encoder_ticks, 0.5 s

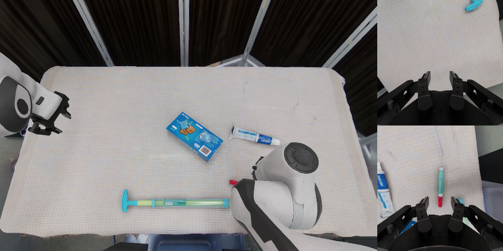R joints -7 -15 13 -166 7 149 57, 336 -221 112, -3 0 -100, -98 22 3, 52. L joints 10 -4 10 -133 1 129 82, 471 417 226, 0 0 -100, -95 31 0, 44. Camera 233 3 870, 37 1 -93, 6 -100 1
1970,1882,2201,163,2131,3747,2699,52,2161,2008,2157,536,2055,3520,2982,44

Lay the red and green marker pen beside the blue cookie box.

1968,1851,2195,130,2135,3770,2701,52,2161,2008,2157,536,2055,3520,2982,44
